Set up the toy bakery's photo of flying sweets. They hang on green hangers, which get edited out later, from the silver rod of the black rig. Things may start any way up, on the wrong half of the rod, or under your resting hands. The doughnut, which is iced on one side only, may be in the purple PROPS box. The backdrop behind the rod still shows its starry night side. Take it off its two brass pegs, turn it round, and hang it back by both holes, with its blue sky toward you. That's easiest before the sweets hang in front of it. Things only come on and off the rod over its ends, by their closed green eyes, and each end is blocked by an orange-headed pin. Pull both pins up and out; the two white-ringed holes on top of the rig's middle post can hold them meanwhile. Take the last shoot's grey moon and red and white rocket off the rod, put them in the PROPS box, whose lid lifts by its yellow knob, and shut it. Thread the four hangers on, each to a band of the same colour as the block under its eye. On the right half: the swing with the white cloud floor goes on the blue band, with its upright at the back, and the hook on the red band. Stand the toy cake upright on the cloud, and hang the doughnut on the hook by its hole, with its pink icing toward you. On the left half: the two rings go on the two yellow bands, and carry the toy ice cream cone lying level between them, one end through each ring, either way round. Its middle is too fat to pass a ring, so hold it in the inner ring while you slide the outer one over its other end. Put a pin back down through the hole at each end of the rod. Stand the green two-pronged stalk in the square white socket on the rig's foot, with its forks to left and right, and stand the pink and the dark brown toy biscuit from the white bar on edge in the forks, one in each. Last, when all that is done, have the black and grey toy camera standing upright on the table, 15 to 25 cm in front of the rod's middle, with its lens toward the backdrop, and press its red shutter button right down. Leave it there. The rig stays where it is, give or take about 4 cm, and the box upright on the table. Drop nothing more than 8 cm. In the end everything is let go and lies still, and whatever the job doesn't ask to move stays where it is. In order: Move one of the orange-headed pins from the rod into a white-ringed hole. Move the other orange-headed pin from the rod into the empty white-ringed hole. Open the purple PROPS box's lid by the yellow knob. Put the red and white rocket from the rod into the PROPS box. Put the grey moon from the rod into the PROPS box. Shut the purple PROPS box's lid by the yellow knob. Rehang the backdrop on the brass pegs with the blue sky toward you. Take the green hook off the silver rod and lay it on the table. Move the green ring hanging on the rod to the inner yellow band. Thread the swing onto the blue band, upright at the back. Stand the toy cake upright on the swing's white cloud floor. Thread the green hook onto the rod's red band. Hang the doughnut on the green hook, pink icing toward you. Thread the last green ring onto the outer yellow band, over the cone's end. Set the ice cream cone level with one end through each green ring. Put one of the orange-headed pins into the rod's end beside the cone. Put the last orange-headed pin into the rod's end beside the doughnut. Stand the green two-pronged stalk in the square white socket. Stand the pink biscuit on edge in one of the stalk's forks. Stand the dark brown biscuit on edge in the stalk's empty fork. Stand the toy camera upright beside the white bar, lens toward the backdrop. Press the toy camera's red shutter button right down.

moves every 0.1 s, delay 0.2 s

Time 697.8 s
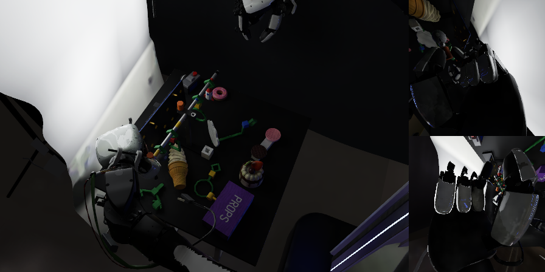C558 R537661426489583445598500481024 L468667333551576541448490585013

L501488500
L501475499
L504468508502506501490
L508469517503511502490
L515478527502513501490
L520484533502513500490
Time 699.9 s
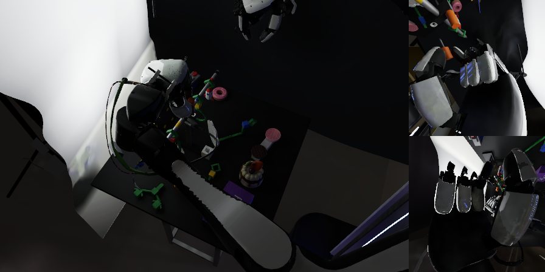C558 R537661426489583445598500481024 L491656364564576513494488599013

L501508502499502500490
L502508502
L502508503500502500490
L501505502
L500502501
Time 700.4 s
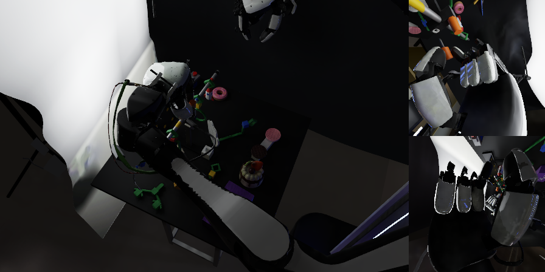C558 R537661426489583445598500481024 L492659365563576511497488599013

hold
hold
hold
L501503502
L503506503
L502508502
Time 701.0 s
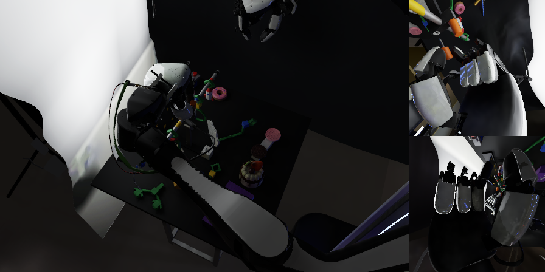C558 R537661426489583445598500481024 L492660365564576510498488599012

L499508500
L499506500
L499506500
L500507500
L500506500
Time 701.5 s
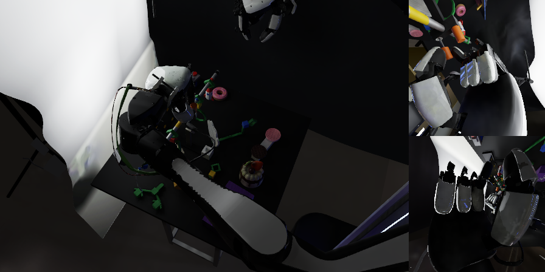C558 R537661426489583445598500481024 L492663366564576510498488599012

L501504500
hold
hold
hold
L499502500
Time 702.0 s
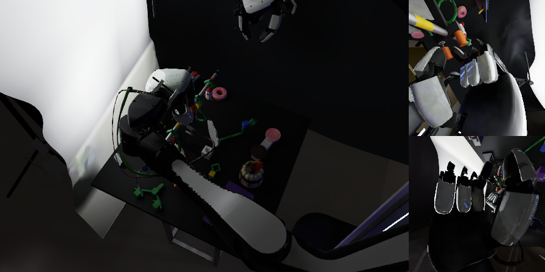C558 R537661426489583445598500481024 L492665365564576510498489599012

L500504500
R494499486500495500500 L501505501
R489499472500490500500 L501505501
R484498462500487500500 L501504500
R488499473500490500500 L501503500
R489499474500491500500 L501501501500500500520
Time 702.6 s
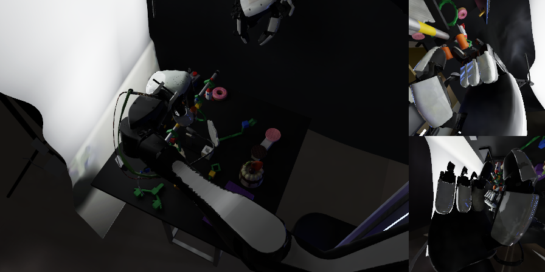C558 R534661421493583444599501488024 L492666365564576510498488599012

R488500469500490500500 L501500501500500500520
R486500464501488501500 L501500500500500500515
R485499460500487501505 L498492498500500500510
R485500460500487501505 L496483496500500500507
R485501461500487501505 L494477496501500501506
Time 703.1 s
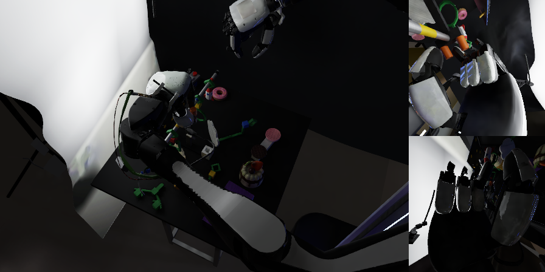C558 R529660407501583444600502505024 L492667365564576510498489599021

R485501461500487501505 L493477495500498501505
R485501460500487500505 L493479492499496501505
R486501462500487500505 L493481491500495501505
R487502462500487501505 L491487482500493501500
R488502462500488501505 L487493471499490501500
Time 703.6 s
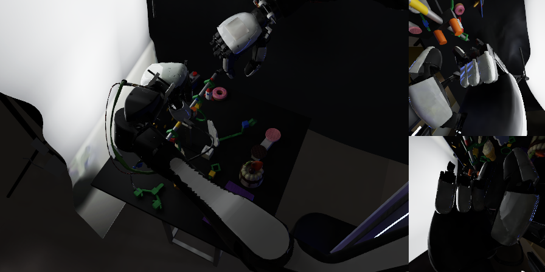C558 R522660389512583446596504526026 L491658363564576511495490599024

R489502461500489501505 L483497463498488501500
R489503460500488501505 L482499460498488501500
R489505460500487501505 L483501459498488501500
R489505460500488500505 L485501460498489500500
R491508460501488499505 L486501460498489500500
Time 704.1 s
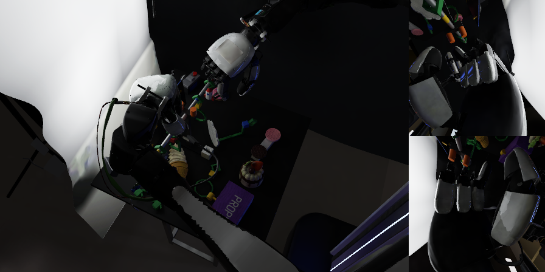C558 R518661373519584449590506543027 L486655353562577518482492598024

R492510460501487500505 L486501460498488501500
R493512460501488500505 L486502459498488501500
R496515461500490499500 L487502459499489501500
R498518462500490499500 L488503458499488501500
R501519463500491499500 L489503459498488501500
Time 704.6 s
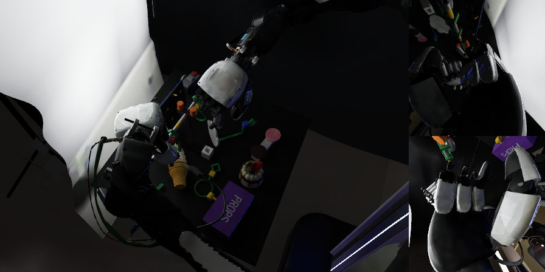C558 R513665354528585455579506561029 L480656334557578525463497593024

R501522464500492499500 L489503459498488501500
R500524466500492500500 L489503459499488501500
R500526467500493499500 L490503460499488501500
R496527469501493498500 L490504459499488501500
R493528471502493498500 L491504459499488502500
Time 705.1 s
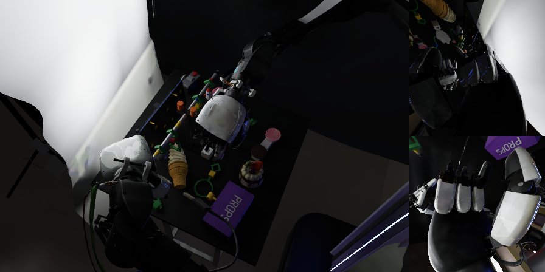C558 R513675339534585460569506572030 L475658316551579533446499584024

R492527473502493498500 L493504462499488502500
R495519481502495498500 L495503473500492501500
R494515485501496498500 L496503478500494501500
R492513487501496499500 L496503480500494500500
R491514488501497499500 L497502482500494500500
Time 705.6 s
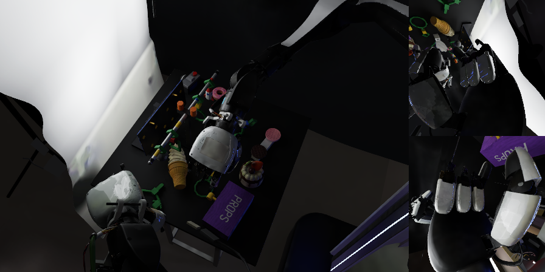C558 R510685328539586466562503578030 L471660300544581539433500575024

R493511489501497499500 L497502483499495501500
R496510490501497499500 L498501487500496501500
R497508492 L499501490500497501500
R497507493501498499500 L499501491500497500500
R497507494 L498501491500497500500
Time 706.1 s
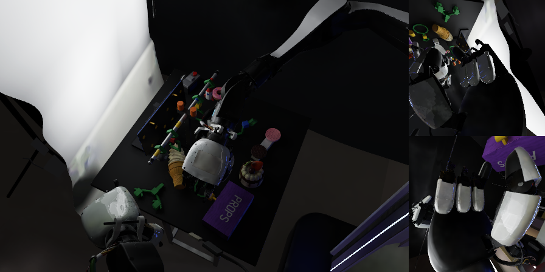C558 R506690324540586469559501581030 L470661294540582541428500570025

R497507494501498500500 L498501491500497501500
R498507494 L498501491500497501500
R500505495 L499500494
R500503497 L500500497
R501502498
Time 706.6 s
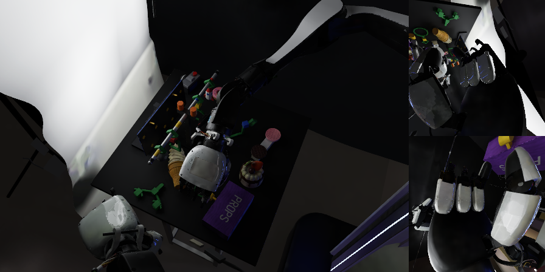C558 R504692322541587471557500582030 L469662291538582543426500567025

R501502499
R501502499
R501502499
hold
hold
hold
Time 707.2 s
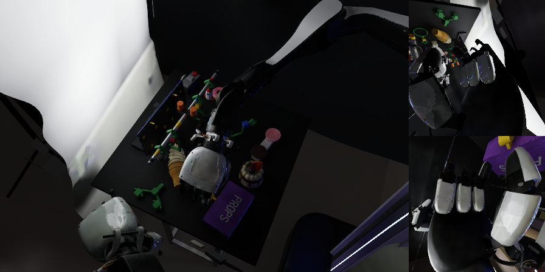C558 R505693322541586471557500582030 L469662290538582543425500566025

hold
R498507502
R497513503500499500500
R499511503
R500510501
R500510500
R500511500
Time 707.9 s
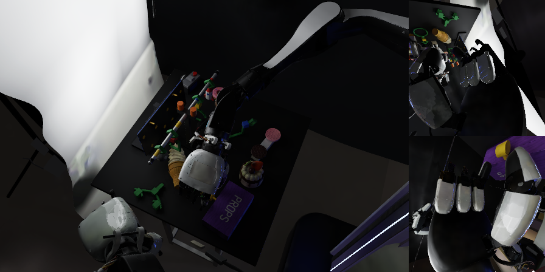C558 R504697323541587472556500583030 L469662290538582543425500566025

R500508501
R499506500
R499506500
R500507500
R500508500
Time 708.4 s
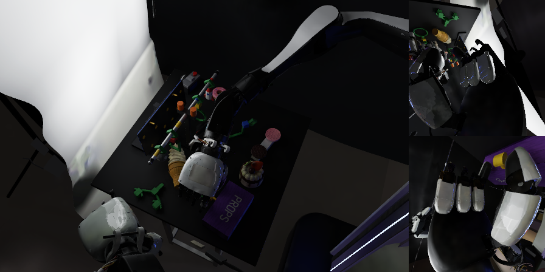C558 R503700323541587472556500583030 L469662290538582543425500566025

R500507500
R500504500500500500468
R500501500500500500468
R500500500500500500482
R500500500500500500488
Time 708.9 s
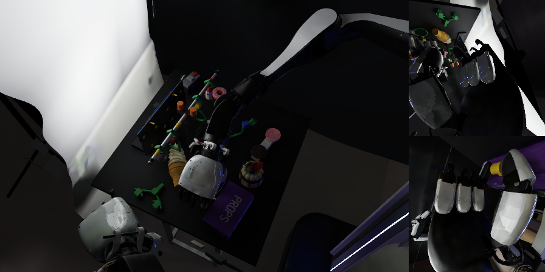C558 R503703323542587472556500583018 L469662290538582543425500566025

R500500500500500500488
R500500500500500500488
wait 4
R502486498
R505472497
R510465494
R512466492
R516471489
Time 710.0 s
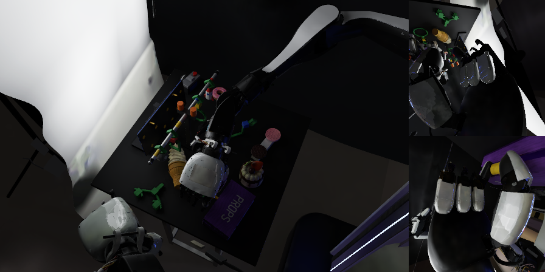C558 R505698322543586472557499582015 L469662290538582543425500566025

R519474487
R523478485
R525482483
R526488483
R524492484
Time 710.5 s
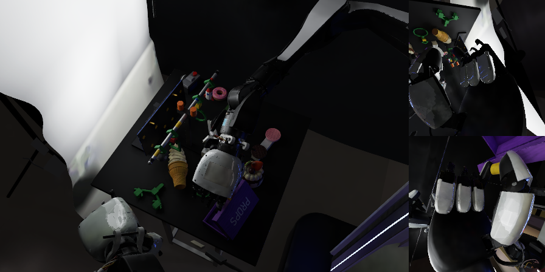C558 R514686316542586472557499582015 L469662290538582543425500566025

R519495487
R515498490
R512501493
R510501494
R509501495
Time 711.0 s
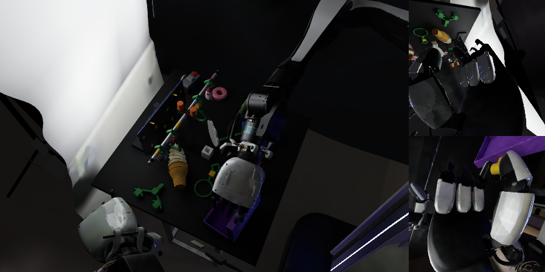C558 R523683310542586472556499583015 L469662290538582543425500566025

R508502496
R507502496
R507502496
R507502496
R506502498
